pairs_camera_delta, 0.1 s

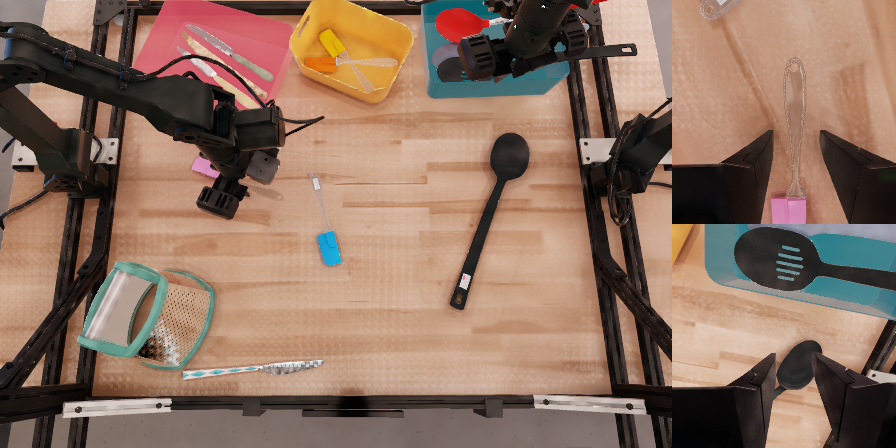R 272 -237 771, 2 27 96, 97 -25 6, 26. L -153 -74 857, 16 32 93, -37 90 -25, 34. Camera 831, 0 -27 -96

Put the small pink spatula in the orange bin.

R: position x=+0 y=+0 z=+0 grip=+1 | L: position x=+0 y=+3 z=+12 rotation rx=+0.0 ry=-0.1 rz=+0.0 grip=-34
